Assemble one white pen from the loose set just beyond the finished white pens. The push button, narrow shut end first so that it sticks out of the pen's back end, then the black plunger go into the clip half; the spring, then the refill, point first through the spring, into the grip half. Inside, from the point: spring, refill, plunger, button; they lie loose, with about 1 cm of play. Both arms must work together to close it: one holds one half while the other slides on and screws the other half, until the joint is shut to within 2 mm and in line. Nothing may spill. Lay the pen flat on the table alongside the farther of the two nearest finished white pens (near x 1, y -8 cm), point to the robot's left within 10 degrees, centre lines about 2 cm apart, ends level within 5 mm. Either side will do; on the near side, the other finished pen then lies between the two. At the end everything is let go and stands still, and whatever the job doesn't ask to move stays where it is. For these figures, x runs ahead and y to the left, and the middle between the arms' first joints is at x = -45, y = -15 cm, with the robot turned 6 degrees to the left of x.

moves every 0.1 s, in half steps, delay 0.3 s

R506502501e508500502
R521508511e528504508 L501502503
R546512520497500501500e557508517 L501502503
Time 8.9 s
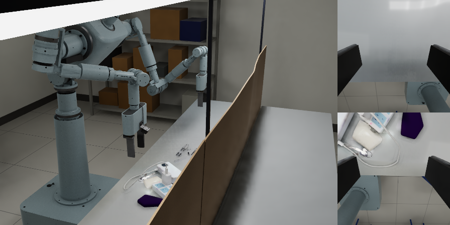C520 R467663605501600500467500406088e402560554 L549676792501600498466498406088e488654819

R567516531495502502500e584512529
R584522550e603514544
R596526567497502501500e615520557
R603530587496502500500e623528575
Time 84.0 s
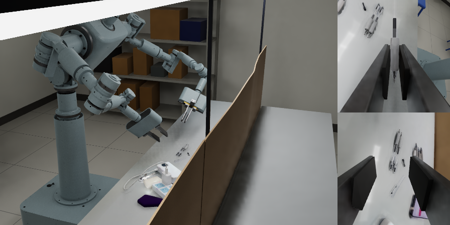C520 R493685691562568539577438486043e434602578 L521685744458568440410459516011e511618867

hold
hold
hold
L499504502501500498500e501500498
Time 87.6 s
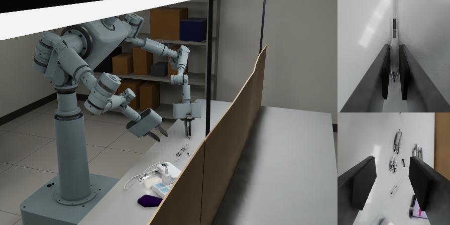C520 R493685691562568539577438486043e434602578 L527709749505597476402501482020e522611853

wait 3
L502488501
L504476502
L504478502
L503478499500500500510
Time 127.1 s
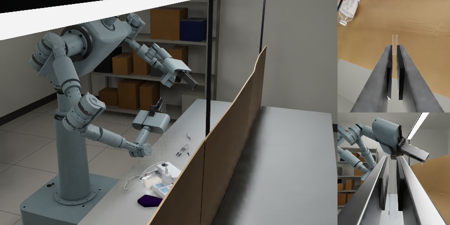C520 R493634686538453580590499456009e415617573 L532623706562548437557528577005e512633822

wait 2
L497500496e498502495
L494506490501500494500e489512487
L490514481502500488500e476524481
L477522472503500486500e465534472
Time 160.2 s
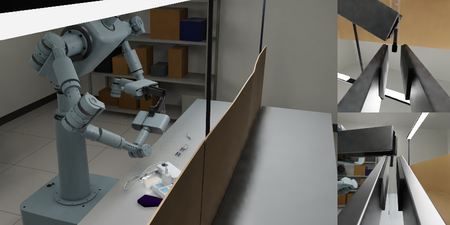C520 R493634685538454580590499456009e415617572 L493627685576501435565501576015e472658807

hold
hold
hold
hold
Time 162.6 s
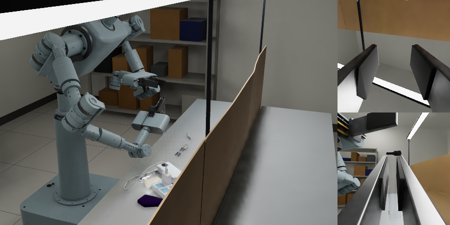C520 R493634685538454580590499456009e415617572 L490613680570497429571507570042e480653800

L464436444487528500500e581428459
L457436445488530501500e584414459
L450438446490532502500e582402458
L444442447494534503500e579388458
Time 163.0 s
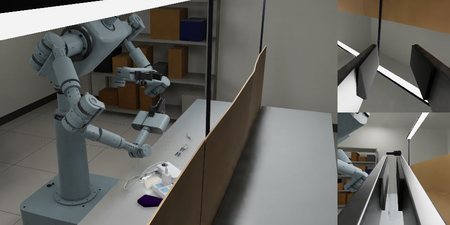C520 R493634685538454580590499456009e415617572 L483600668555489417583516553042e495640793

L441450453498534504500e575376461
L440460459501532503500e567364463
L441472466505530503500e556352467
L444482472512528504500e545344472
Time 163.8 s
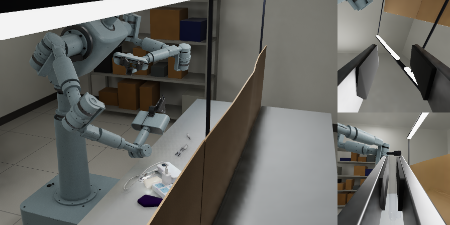C520 R493634685538454580590499456009e415617572 L459586650511496401596527509042e521585778

L502516501525504504500e470332497
L517514507525498504500e457338504
L530512512522492505500e443346508
L541508517520486506500e431356511
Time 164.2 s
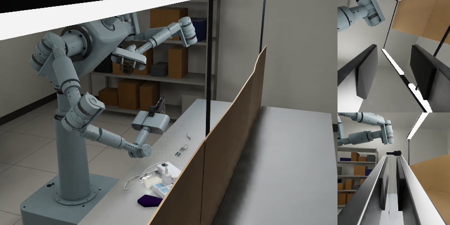C520 R493634685538454580590499456009e415617572 L456590649503514401594532507042e519549776

L550500520519482508500e422366515
L557494521517478507500e414378520
L560484523511476506500e410392520
L559478525508476506500e409406522
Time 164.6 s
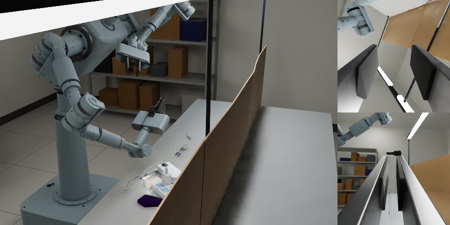C520 R493634685538454580590499456009e415617572 L464593652510531406590538522042e505519778

L561474526506474506500e408418523
L558468527502474505500e411430522
L554464527500476504500e415442523
L548464526498478504500e421452521
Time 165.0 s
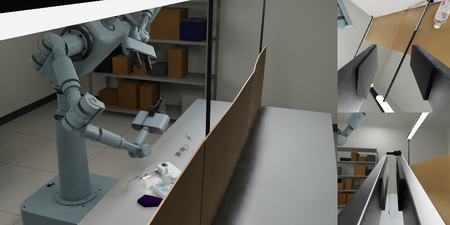C520 R493634685538454580590499456009e415617572 L477589658526539412581541542042e487498782

L541466522496480503500e429462519
L533470520496482503500e441472516
L525474516496486503500e454478514
L517480511498492504500e467486512
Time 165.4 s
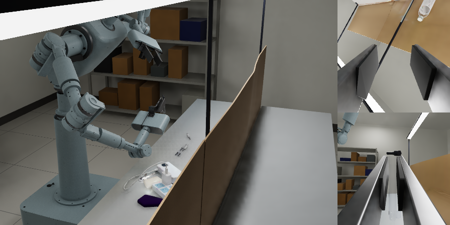C520 R493634685538454580590499456009e415617572 L487583663539540417570545555042e471487787

L511488506e480492507
L504494502e493498501
hold
hold
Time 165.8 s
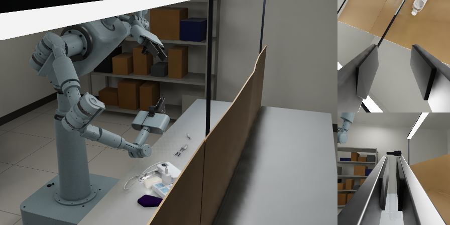C520 R493634685538454580590499456009e415617572 L491579666544540419565548559042e463483789

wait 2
L503512504507504499500
L502524508516510500500
L504526509518510501500
L504514505511506501500
L503514506512508499500e518502509
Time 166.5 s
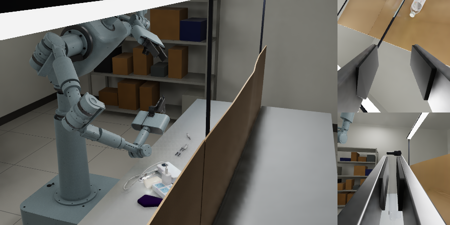C520 R493634685538454580590499456009e415617572 L491582667541545420568544559042e463483790

L504522509516512500500e518500509
L504526509515512501500
L506516506512506499500
L504516505512506499500
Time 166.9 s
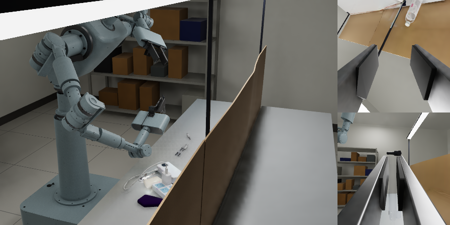C520 R493634685538454580590499456009e415617572 L491587669535554423572537559042e464483792

L502522508516512500500
L504526509518512501500
L506514506512506499500
L506516506512508499500
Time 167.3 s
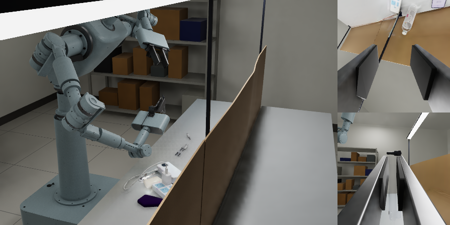C520 R493634685538454580590499456009e415617572 L492591671529562427576531557042e464482792

L502524508516512500500
L504524509516512500500
L504516505512508499500
L504516505512506499495
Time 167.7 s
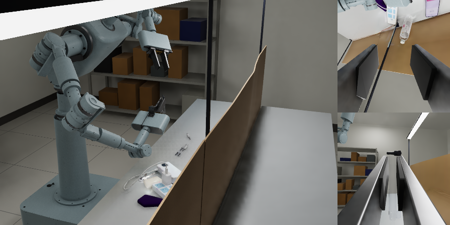C520 R493634685538454580590499456009e415617572 L492596672523570433580525554042e463483791

L504524509516510500495
L504526509518512501495
L504518505512508499495
L504516505512508499495
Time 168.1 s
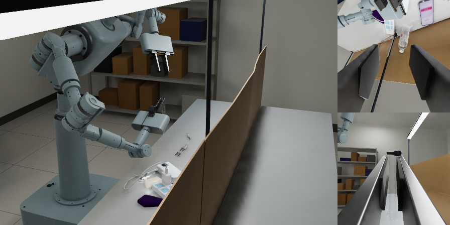C520 R493634685538454580590499456009e415617572 L493601674519578440584519551038e462484787

L502524508518512501500
L507526508518512501500e513514480
L504518505512508499500e517510489
L502518505512508499500
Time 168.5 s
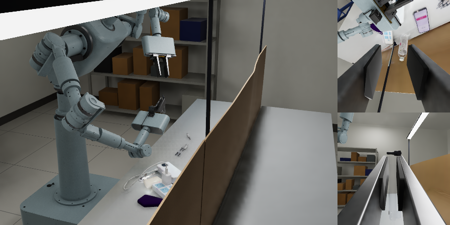C520 R493634685538454580590499456009e415617572 L493605676514584448588514546032e462485783

L502524510516510500500
L505526507516510500500
L504518505512508499500e519514485
L502516505512508499500e524514488
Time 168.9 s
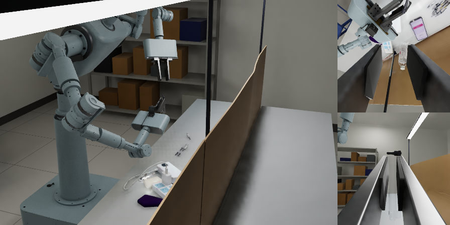C520 R493634685538454580590499456009e415617572 L494610678511590457591509540032e464488779

L500520504513510500500
L503518504512508502500
L502518505511508501500
L503516504509506500500
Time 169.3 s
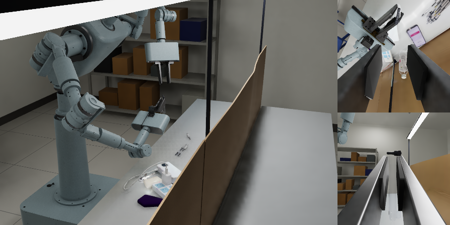C520 R493634685538454580590499456009e415617572 L495614679508594466594505535032e466491775

L502514501509506500500e524516490
L500514500509506500500e530518491
L496514498509506500500
L498510499507504499500
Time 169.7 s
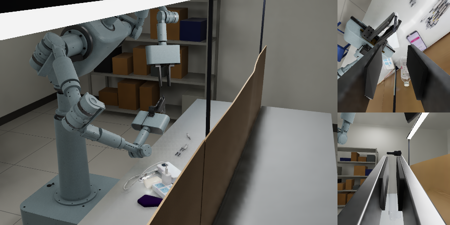C520 R493634685538454580590499456009e415617572 L496618680507596473595502530032e468494772

L500510500504504500500e522514493
L500510500504504500500e530516498
L498510499506504501500
L498506499504504500500
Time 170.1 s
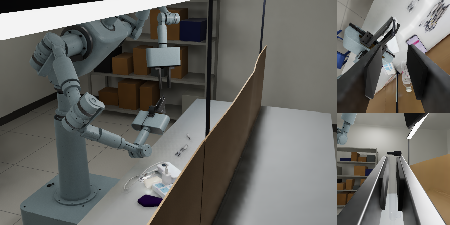C520 R493634685538454580590499456009e415617572 L495620680506597478596500526032e471497769

L500506500504502500500
L500506500504502500500e527514501
L501506498e533512506
L495506497
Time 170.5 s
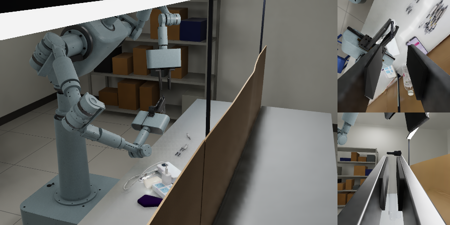C520 R493634685538454580590499456009e415617572 L495621680505598482597500524032e475500768

L498504499
L500504500
L500506500e524510506
L500504500e529510509
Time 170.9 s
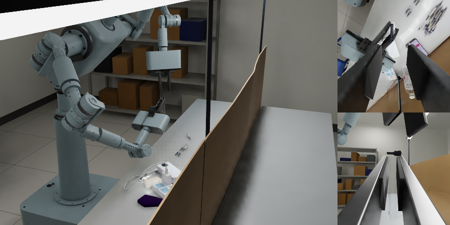C520 R493634685538454580590499456009e415617572 L495622680505598483597499523032e479502768

L496504498
hold
L500504500
L500504500e522510505
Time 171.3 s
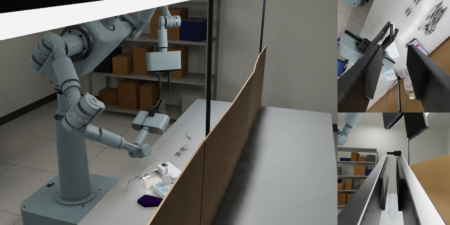C520 R493634685538454580590499456009e415617572 L495624680505598483597499523032e482503769

L500504500e526512507
L498504499
hold
hold
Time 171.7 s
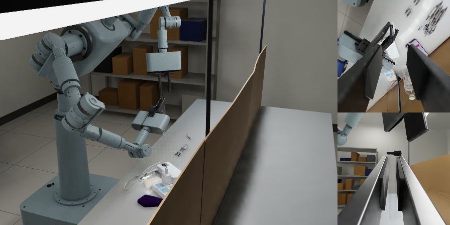C520 R493634685538454580590499456009e415617572 L495624680505598483597499523032e484504769

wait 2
L496502498500502500495
L495504497500504500495
L494506499500504500495
L496506500500504500495e520512504
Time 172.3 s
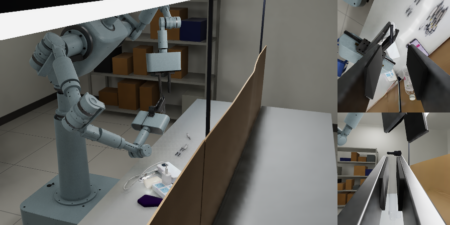C520 R493634685538454580590499456009e415617572 L495625680505598483597499523029e485505770

L496504498500504500495e524514506
L496502498499502502495
L500502500500500500495
L500504500
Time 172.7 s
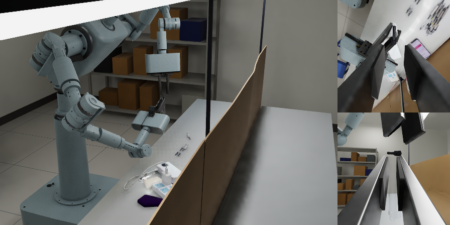C520 R493634685538454580590499456009e415617572 L494626680504598483598499520022e487506770

L500506500e517510502
L500506500e520512504
L498506499
L500504500
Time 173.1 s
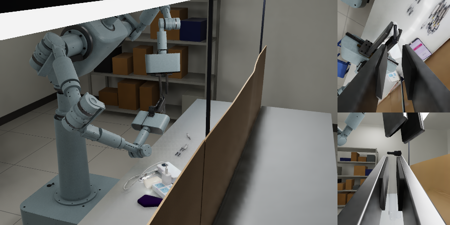C520 R493634685538454580590499456009e415617572 L494627680505598483598499520019e489507770

L500504500
L500504500
L500504500e518512505
L500504500e522514505
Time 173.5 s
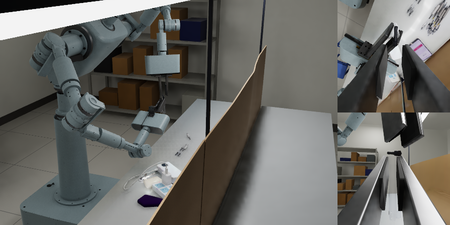C520 R493634685538454580590499456009e415617572 L494627680504598483598499520019e491509770

L498506499
hold
hold
hold
hold
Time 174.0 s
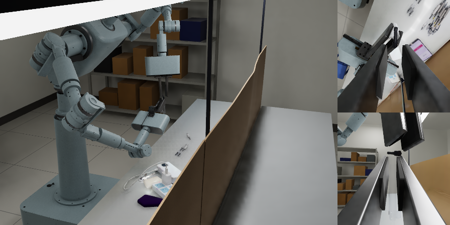C520 R493634685538454580590499456009e415617572 L494629680504598483598499520019e493511770

hold
L500502500500500500495
L500504500500500500495
L500504500
L502504501e516512504
L502504501e518512505
L498504499
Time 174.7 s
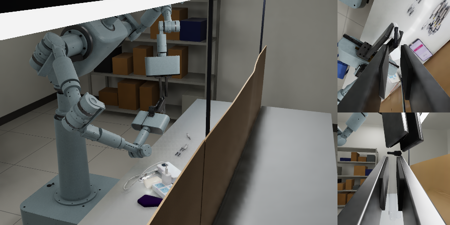C520 R493634685538454580590499456009e415617572 L494629679504598483598499520015e494511771

L500504500
L500504500
hold
L498502499e514512503
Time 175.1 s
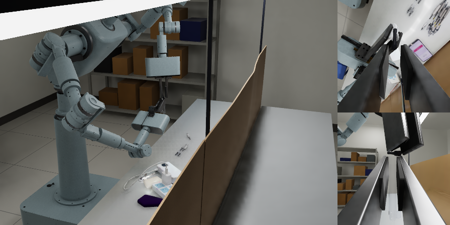C520 R493634685538454580590499456009e415617572 L494630680504598483598499519015e496513771

Le514512503
hold
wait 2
L500500500500500500495
L500502500500500500495
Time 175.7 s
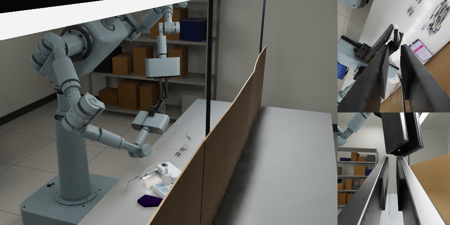C520 R493634685538454580590499456009e415617572 L494631680504598483598499519015e498514771

L500500500500500500495
L500500500500500500495
L500500500500500500495
hold
hold
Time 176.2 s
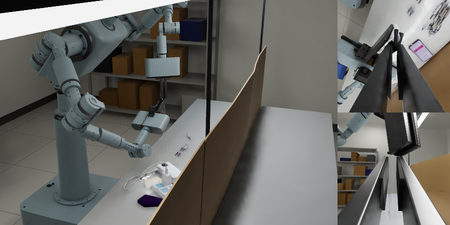C520 R493634685538454580590499456009e415617572 L494631680504598483598499519005e498514771

L500496500500500500508
L500490500
L500484500
L500480500
L501478498e510500510
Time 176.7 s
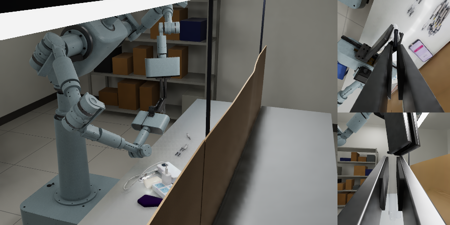C520 R493634685538454580590499456009e415617572 L494630680504598483598499520005e498514771

L501476498e510502510
L500488500
hold
hold
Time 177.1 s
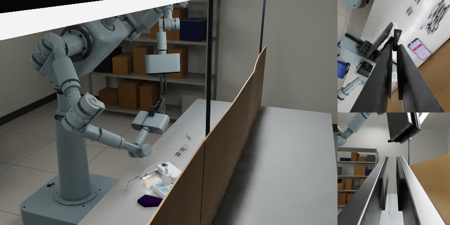C520 R493634685538454580590499456009e415617572 L494625680504598483598499519005e498513773

hold
L502500496497502501500e507502504
L511498488491508500500e518508512
L520498479485514499500e532516524
L529496470477520497500e547524534
